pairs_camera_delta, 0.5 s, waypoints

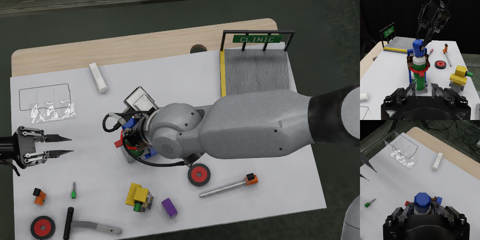R -114 15 1143, -37 -1 93, 66 -70 26, 32. L -261 59 1142, 84 -1 54, 23 91 -34, 26. Camera 1270, 0 -35 -94

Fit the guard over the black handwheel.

R: position x=-3 y=+5 z=-1 rotation rx=-0.1 ry=+6.7 rz=+17.9 grip=-32 | L: position x=+0 y=+0 z=+0 rotation rx=-0.1 ry=+0.0 rz=+0.0 grip=-1
